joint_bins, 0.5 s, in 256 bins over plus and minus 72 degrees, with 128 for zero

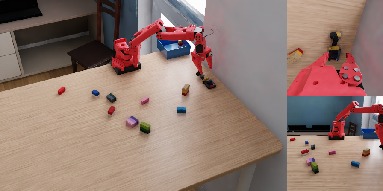R joints -50 50 -55 85 50, 232 -189 55, 14 -12 -98, 98 14 12, 36. Camera -429 -1102 857, 32 70 -64, 91 -41 0

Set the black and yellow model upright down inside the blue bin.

129 133 125 128 132 79
